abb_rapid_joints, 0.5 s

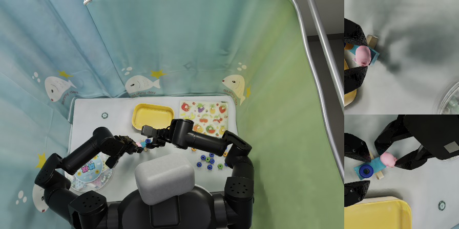R joints -44 -23 66 -111 -38 68 10, 364 100 79, 14 54 -83, 97 -26 0, 36. L joints -42 53 -58 -116 -88 -72 -35, 345 161 60, 18 -19 -97, 71 71 0, 38. Camera 55 -34 1325, 34 -1 -94, -9 -100 -2
T_ROB_R: MoveAbsJ [-44.0,-22.9,65.8,-110.5,-37.7,68.4,10.5], vmax, fine, tool0;
T_ROB_R: g_MoveTo 36.3;
T_ROB_L: MoveAbsJ [-42.0,53.3,-57.5,-115.7,-88.0,-72.0,-35.2], vmax, fine, tool0;
T_ROB_L: g_MoveTo 38.4;

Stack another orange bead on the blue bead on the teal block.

T_ROB_R: MoveAbsJ [-41.8,-25.7,60.7,-117.3,-41.0,72.5,7.3], vmax, fine, tool0;
T_ROB_R: g_MoveTo 37.8;
T_ROB_L: g_MoveTo 28.3;
